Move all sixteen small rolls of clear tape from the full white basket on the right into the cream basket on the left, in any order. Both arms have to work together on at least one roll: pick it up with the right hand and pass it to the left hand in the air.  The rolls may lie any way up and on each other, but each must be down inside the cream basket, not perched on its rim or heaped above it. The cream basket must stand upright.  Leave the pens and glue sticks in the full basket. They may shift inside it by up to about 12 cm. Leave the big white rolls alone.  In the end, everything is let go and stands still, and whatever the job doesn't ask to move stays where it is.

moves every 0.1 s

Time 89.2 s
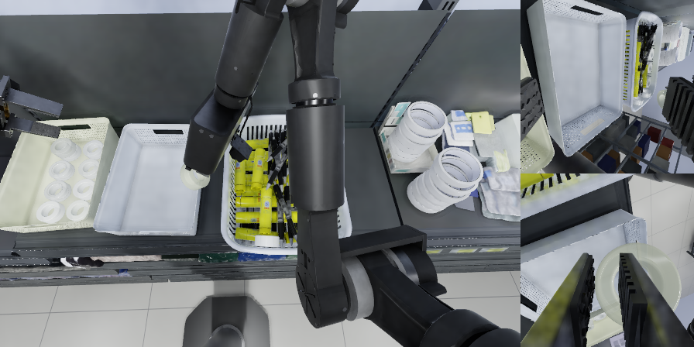C563 R473598300460589480478469407014e522589253 L411593318583555511555416499073e338599241

R476496520501498532490e503511491 L546501486496504466500e547529465
R476497520501498532490e505511491 L550500487496503466500
R477499520502498531490 L549500487496503466500
R475500521501499525490 L548500486497503475500
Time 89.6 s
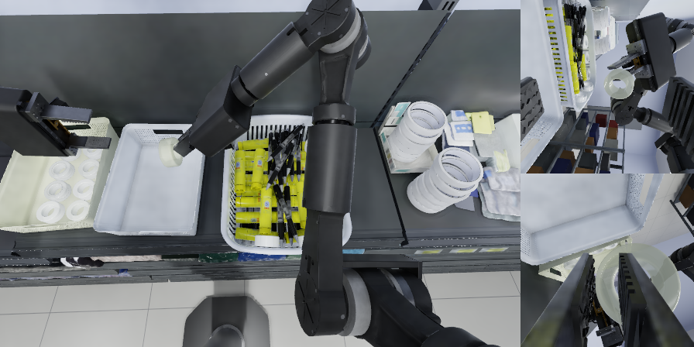C563 R462596309425563479497466406014e522592250 L430592314599510505510401499073e356608230

R475501523500499519490 L547501487497502485500
R479498517500499510490e505494509 L535500490499501493500e508504492
R486499512e511495510 L522499494e493502498
R495501506 L507503496
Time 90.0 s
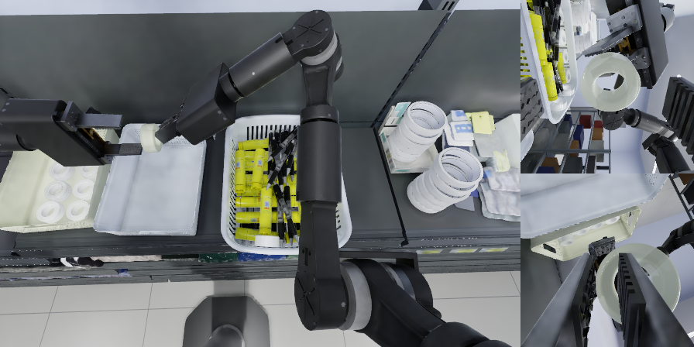C563 R453595315417552479503466406013e522590252 L442592311600500504500400500073e361609226

L502501498
hold
hold
L506498499
L512497497
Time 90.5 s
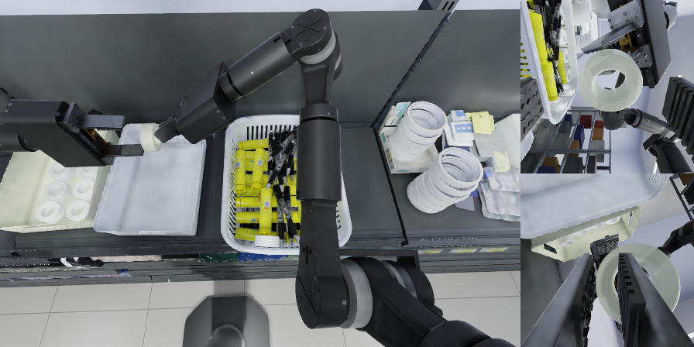C563 R453595315417552479503466406013e522590252 L444592311600501505501400500073e361609226

L518497497
L521497497e494499504
L517498498500501499490e487499506
L508503498500501501490
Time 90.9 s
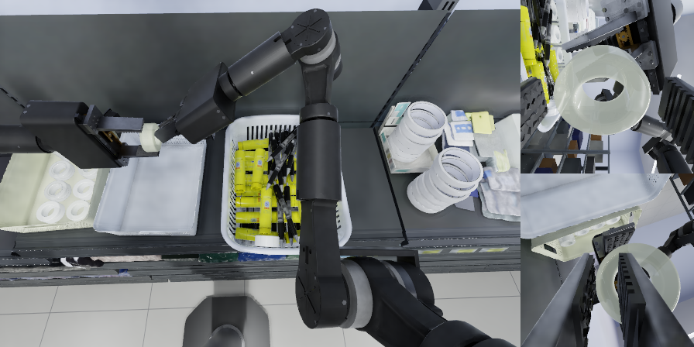C563 R453595315417552478503466406013e522590252 L451591310600500504500400501068e360609227

L504501500500500500473
L502500500500500500476
L500500500500500500490e488499503
L500500500500500500493e488499503
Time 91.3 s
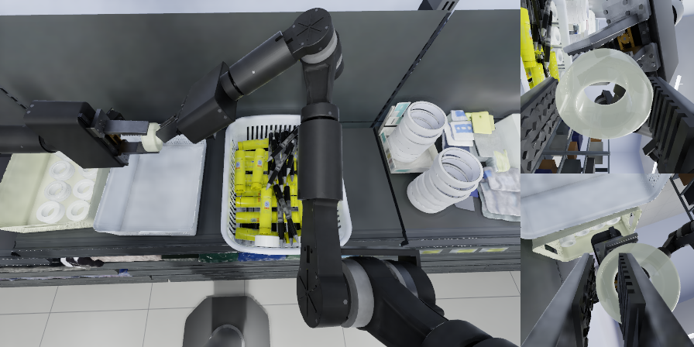C563 R454595315417552478503465406013e522590252 L452591310600500504500400501049e359609227

L499502499500500501493
L500500500500500500493
hold
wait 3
R500500500500500500514
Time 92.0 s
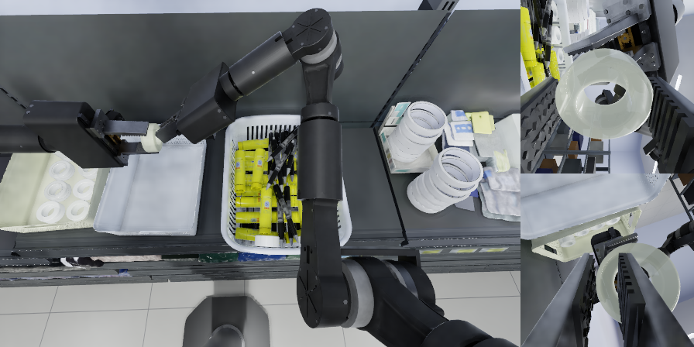C563 R454595315417552478503465406016e523590252 L452591310600500504500400500049e357609228

R500500500500500500514
R509500498500500500506 L492500501
R517501497e520507501 L484500502e481499503
R535504491500499491500e531507503 L469502508500499509490e466495510
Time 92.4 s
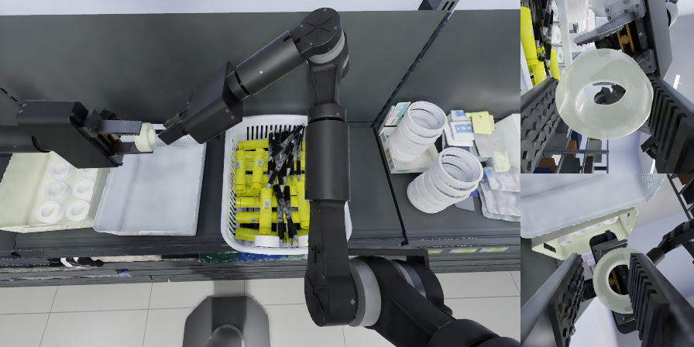C563 R458595314418553478503465406026e527591253 L447591311600502504502400502049e352608229

R551509486501498481500 L457506513501498518490
R552507486503498474526 L457503515503497524490
R549507485503498469526 L460503515503496529490
R547505485504497467511 L462501515504497530490
